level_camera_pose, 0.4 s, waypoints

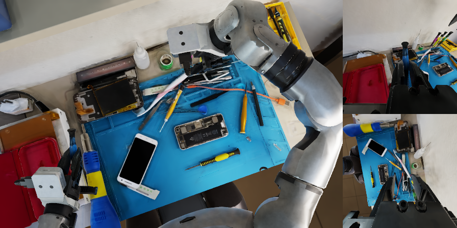R 36 671 220, -43 90 -12, -19 4 98, 36. L -193 704 45, 9 40 91, 99 -10 -6, 12. Camera 867, 0 99 17, 100 0 0
R509668305457590488481504598036 L452676261509540591599490494012

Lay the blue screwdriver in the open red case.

R510670311467594494489502599036 L443679258498553585598486511000
